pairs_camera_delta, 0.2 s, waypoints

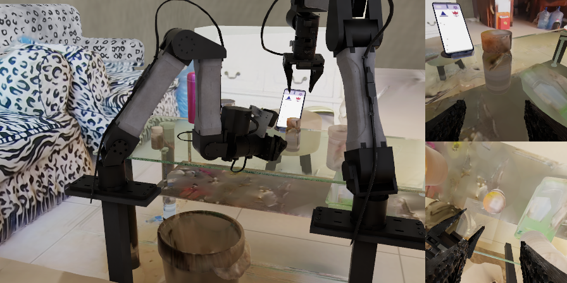R 240 -148 1122, -1 88 48, 100 4 -5, 55. L 175 1 1146, 70 -7 71, 70 27 -67, 62. Camera 412, 0 -95 -32

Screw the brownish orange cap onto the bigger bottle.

R: position x=+2 y=-7 z=-11 rotation rx=+1.0 ry=+0.0 rz=+0.0 | L: position x=+3 y=-32 z=-14 rotation rx=+2.1 ry=+2.3 rz=-4.6 grip=+1
